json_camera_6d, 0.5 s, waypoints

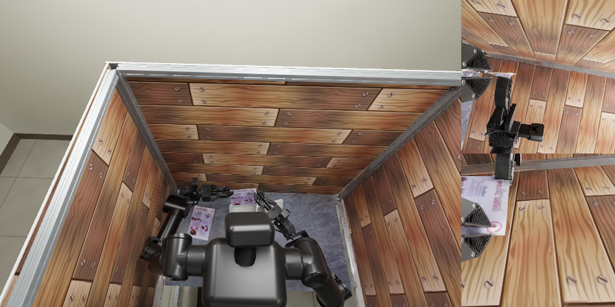R 142 220 1330, -62 -70 36, 78 -51 36, 9. L 3 208 1324, 100 -4 4, 5 78 -62, 9. Camera 1630, 1 -51 -86
{"right": {"position": [0.142, 0.220, 1.330], "rotation": [0.068, -0.505, -0.861, 0.784, -0.507, 0.359], "gripper": 0.009}, "left": {"position": [0.003, 0.208, 1.324], "rotation": [0.004, -0.622, -0.783, 0.053, 0.782, -0.621], "gripper": 0.009}}

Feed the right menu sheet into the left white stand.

{"right": {"position": [0.144, 0.221, 1.333], "rotation": [0.079, -0.506, -0.859, 0.785, -0.499, 0.366], "gripper": 0.000}, "left": {"position": [0.004, 0.207, 1.326], "rotation": [0.021, -0.628, -0.778, 0.058, 0.778, -0.626], "gripper": 0.000}}
